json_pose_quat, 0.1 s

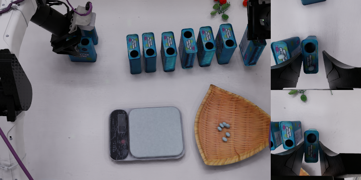R 489 -269 123, 58 5 -81, 11 -99 2, 35. L 466 226 82, -3 -63 -78, -100 4 1, 54. Camera 1 13 855, 39 5 -92, 4 -100 -4
{"right": {"position": [0.489, -0.269, 0.123], "rotation": [0.008, -0.950, -0.056, -0.306], "gripper": 0.035}, "left": {"position": [0.466, 0.226, 0.082], "rotation": [0.243, 0.656, -0.678, 0.226], "gripper": 0.054}}

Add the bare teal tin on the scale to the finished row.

{"right": {"position": [0.514, -0.254, 0.115], "rotation": [0.030, -0.934, -0.066, -0.349], "gripper": 0.025}, "left": {"position": [0.468, 0.222, 0.099], "rotation": [0.232, 0.654, -0.678, 0.244]}}
